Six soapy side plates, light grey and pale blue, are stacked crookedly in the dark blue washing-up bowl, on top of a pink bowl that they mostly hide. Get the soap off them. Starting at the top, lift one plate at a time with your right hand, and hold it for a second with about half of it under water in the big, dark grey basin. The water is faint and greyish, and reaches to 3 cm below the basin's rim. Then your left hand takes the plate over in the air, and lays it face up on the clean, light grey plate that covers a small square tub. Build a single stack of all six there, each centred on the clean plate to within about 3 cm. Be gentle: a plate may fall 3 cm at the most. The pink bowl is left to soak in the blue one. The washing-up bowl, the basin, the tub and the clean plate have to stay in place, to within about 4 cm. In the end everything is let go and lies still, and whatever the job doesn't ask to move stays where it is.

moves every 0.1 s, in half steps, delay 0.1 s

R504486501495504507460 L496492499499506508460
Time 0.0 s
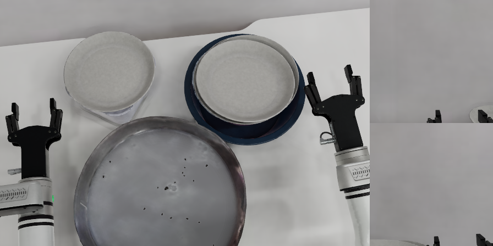C571 R566694336482489598598492517062e589656230 L430701325488502599599501512062e442654213

R508472501488508515460 L494486499498512516460
R512458498482512526465 L490480497497516526469
R509452495480514532484 L492478497494520529489
R501452490477514533494 L492476497494522529500
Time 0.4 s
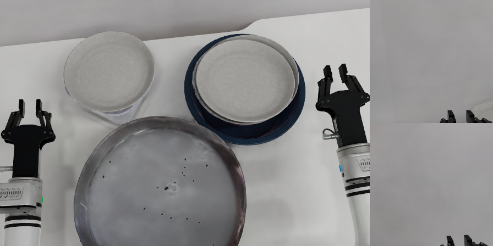C571 R568688336490497599599504510019e597656220 L429698325497503600599514503022e436652211

R500456486477516533500 L494478497494522531500
R492462481477516533500e461508432 L498482498494524533500
R487466478479516536500e447508445 L500484498496524532500
R481472475479514538500 L500486498496522532500
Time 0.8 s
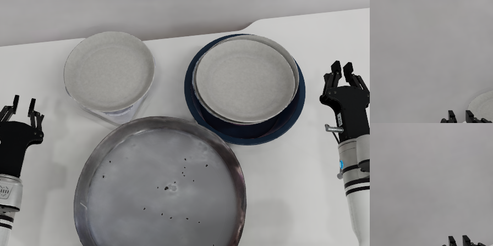C571 R567681333500512599597524497015e593657206 L428694324511509599592536486021e424646208

R479474473479516538500 L506486499496522532500
R476478471477518537500 L508488499494524533500
R470486468477516535500e501504526 L510490499494524533500
R464490467477514533500e501506536 L510490499496524532500
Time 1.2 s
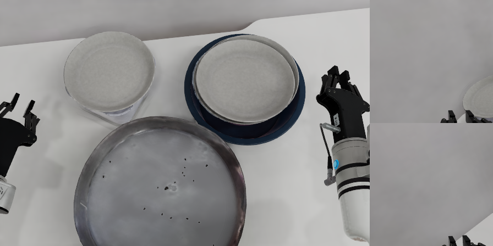C571 R563677327507529595587544480015e584658201 L429692324524517596579554471021e416639209

R464492465478514529500 L512492500496524532500
R460496464478516531500 L514494500494522533500
R460500464478514529500e496504576 L516496498494522533500
R458504466478512529500e497500582 L518498498496524532500
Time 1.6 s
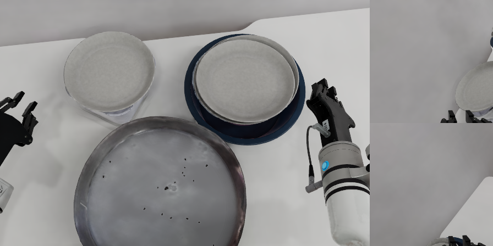C571 R557676320509546588572558462015e582659211 L431691323534527590559569457021e410631211

R460508468476514527500 L516498498496524532500
R460512470476514527500 L516500500496524532500
R460514470478514529500 L518500498496522534500
R463518473478514529500e488486563 L520502499496522534500
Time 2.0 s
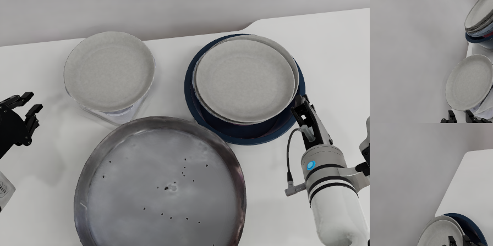C571 R549678314506562578555564445015e580659225 L434692323541539583534578447021e406622215

R463520475478514527500e486486557 L522502499494524531500
R468522482478514525500 L522504499494524531500
R472526484478514525500 L520502499496522530500
R481518489485510518500e501490524 L516502500497514520500
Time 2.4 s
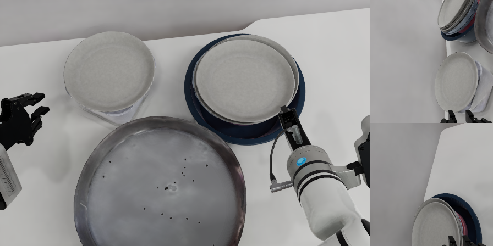C571 R542683309500574567535563431015e577656234 L438693322543551574507580440021e404614221

R487516494488508515500e509490525 L514502500497514520500e504460533
R488518496488506515500 L516504498495516522500e507454537
R490516497488506513500 L514502500496514518500
R494508499495504505500 L514502500497514520500
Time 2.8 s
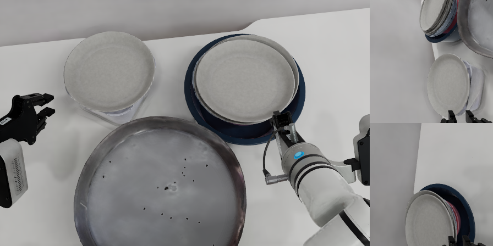C571 R539686307495580560523560423015e577655238 L441694322542559568489578439021e405606226

R498502502e524486529 L514504498497514522500
Re533482537 L518502500497516520500
L516504500497516520500
L514504500497514522500e521460537
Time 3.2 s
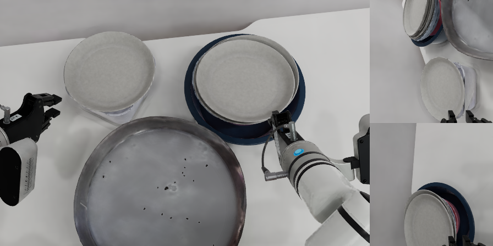C571 R538687308494580559521559422015e580653241 L444695321540567563472574439021e407601231

L512502500498510516500e520466531
Re521486525 L508500499497504506500
Re521486525
hold
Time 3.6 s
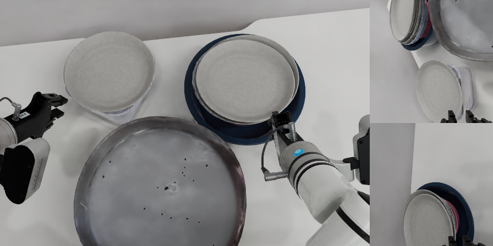C571 R538687308494580559521559422015e582652243 L446695321538571560462570440021e410596236

hold
hold
hold
hold
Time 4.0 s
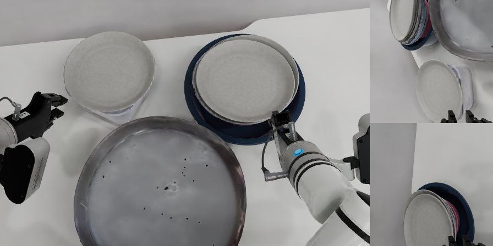C571 R538687308494580559522559422015e582652244 L445695321538571560462570440021e410596236

hold
hold
hold
R497516510
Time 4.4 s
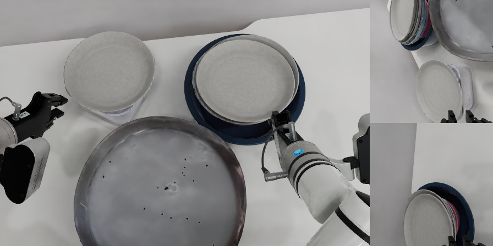C571 R538687308494580559522559422015e583652244 L446695321538571560462570440021e410596236

R493532519
R495538526502500500500
R497534524e526486516
R497528520e527482524
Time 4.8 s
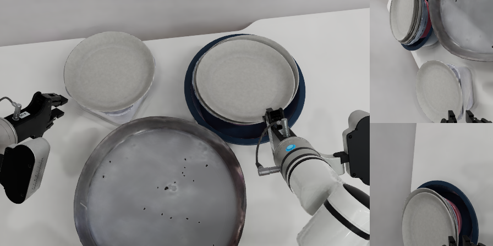C571 R537693311494580560521559422015e584652244 L446695321538571560462570440021e410596236

R496520516
R495512509
R495510507
R495510509e510488515
